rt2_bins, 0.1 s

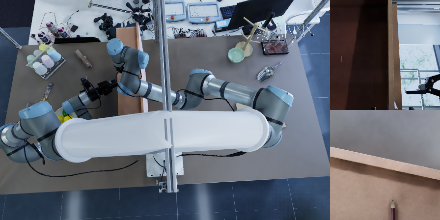R 427 194 456, -1 -1 -100, -97 -24 1, 48. L 410 271 415, 47 -88 -1, 0 -1 100, 49. Camera -170 -5 1633, 31 -1 -95, -6 -100 0

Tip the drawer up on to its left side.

0 128 128 132 128 128 128 115 128 128 128 128 128 128 115
